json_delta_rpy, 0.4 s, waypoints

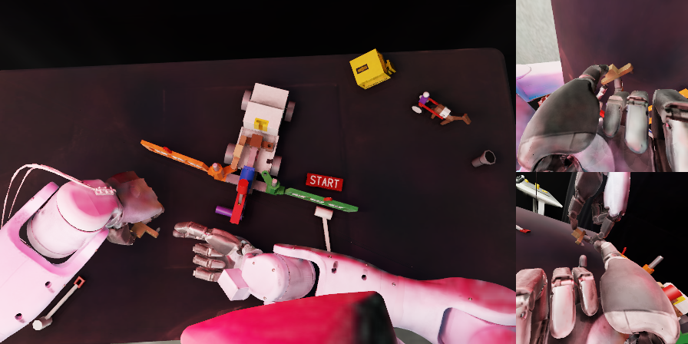R 319 164 92, 38 91 20, 17 -28 94, 30, tips -52 -69 199, -48 -107 199, -28 -75 101, -8 -76 93, 11 -84 84. L 335 238 100, -23 26 -94, 75 -56 -35, 22, tips -47 80 194, -46 111 193, -28 79 97, -7 80 91, 12 87 82. Camera 240 24 946, 20 -2 -98, -11 -99 0

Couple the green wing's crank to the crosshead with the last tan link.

{"right": {"position": {"x": -0.1, "y": 2.5, "z": -9.8}, "rotation": {"roll": 0.0, "pitch": 0.1, "yaw": -0.2}, "grip": 0.33, "thumb": {"thumb_x": 0.1, "thumb_y": -0.4, "thumb_z": -0.1}, "index": {"index_x": 0.2, "index_y": 0.5, "index_z": -0.2}}, "left": {"position": {"x": 3.0, "y": -11.0, "z": -2.8}, "rotation": {"roll": 0.0, "pitch": 0.0, "yaw": -0.2}, "grip": 0.00, "index": {"index_x": 0.0, "index_y": -0.1, "index_z": 0.0}, "middle": {"middle_x": -0.1, "middle_y": 0.2, "middle_z": -0.2}, "ring": {"ring_x": 0.0, "ring_y": -0.1, "ring_z": 0.1}}}
